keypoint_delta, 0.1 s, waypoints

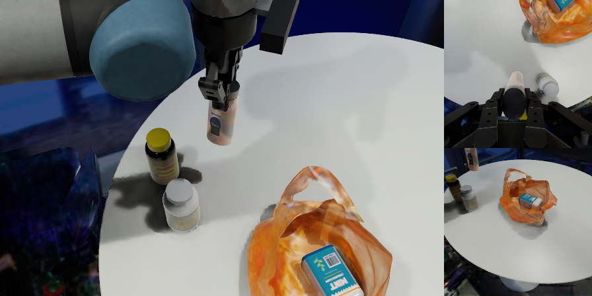R 3 495 435, 0 100 0, -29 0 -96, 27. Camera 730, 0 83 56, 100 0 0

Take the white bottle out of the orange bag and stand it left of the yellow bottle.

R432557558495499472504499527
